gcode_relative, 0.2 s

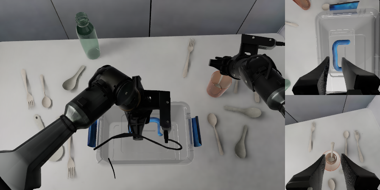R 419 -290 177, 54 -14 -83, -26 -97 -1, 35. L 265 -8 201, 6 -28 -96, -100 0 -6, 25. Camera 45 10 834, 40 -2 -92, -5 -100 0

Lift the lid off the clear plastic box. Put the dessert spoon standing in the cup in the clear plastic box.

T1 G91 G1 X2.0 Y-1.4 Z-0.4 A0.1 B0.2 C-0.8 S36.0
